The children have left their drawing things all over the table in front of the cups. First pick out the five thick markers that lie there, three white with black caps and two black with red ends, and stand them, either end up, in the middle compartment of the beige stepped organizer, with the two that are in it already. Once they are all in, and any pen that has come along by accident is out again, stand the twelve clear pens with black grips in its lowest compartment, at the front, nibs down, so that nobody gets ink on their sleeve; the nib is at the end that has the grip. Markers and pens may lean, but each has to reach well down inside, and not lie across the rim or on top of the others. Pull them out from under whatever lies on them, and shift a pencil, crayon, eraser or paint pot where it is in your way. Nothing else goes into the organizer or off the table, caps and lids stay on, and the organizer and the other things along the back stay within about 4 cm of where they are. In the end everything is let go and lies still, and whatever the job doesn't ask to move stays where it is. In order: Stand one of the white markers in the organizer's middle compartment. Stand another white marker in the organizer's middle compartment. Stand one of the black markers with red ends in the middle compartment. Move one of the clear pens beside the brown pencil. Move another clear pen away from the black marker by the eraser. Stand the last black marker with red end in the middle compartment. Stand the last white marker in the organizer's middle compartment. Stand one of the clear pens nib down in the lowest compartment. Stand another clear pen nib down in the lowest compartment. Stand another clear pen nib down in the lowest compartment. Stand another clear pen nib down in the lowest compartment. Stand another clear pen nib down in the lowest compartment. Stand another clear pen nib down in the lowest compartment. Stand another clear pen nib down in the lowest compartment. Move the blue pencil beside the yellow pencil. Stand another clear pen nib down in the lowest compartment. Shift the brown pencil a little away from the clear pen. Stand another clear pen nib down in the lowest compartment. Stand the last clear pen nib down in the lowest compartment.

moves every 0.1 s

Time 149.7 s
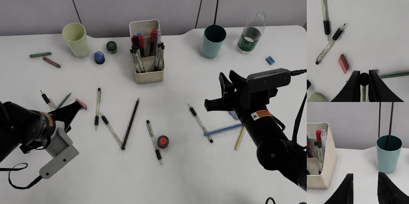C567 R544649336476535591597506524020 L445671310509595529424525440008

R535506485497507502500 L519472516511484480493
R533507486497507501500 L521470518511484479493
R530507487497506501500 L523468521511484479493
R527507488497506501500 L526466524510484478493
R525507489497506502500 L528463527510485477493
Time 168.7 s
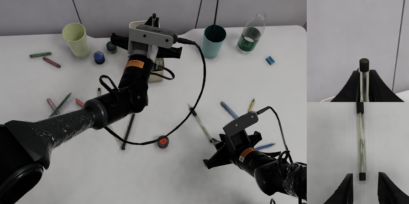C567 R544693309470578555588500547021 L501638368523511597597502476008

hold
hold
hold
R499510502496500498500 L500508500500499500493
R498520503493500496500 L500517501500497500493
R496524507492501495500 L500530501500495500493
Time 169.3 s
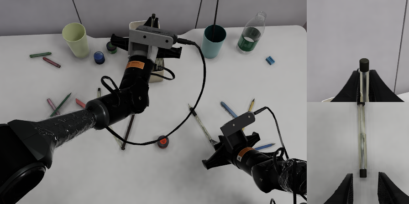C567 R544697308472581551588500547021 L500640369521510597598502479008

R494523511493501496500 L501542501499494501493
R494518513495501497500 L501548500499494501493
R495514511496500498500 L501550499499495501493
R496510509 L500548500499495500493
R497509508498500499500 L499546500499495500493
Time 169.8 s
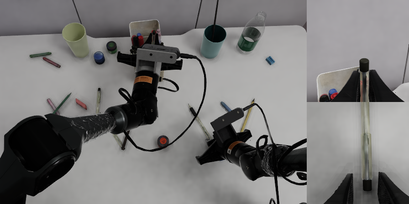C567 R542704311476586545588500548021 L500658369512511599599503487008

R498506507 L500539500500496501493
R499504506 L501533501500497500493
R499502505 L501525502
R500502505 L501520502500498499493
R499502506500501500479 L501516501
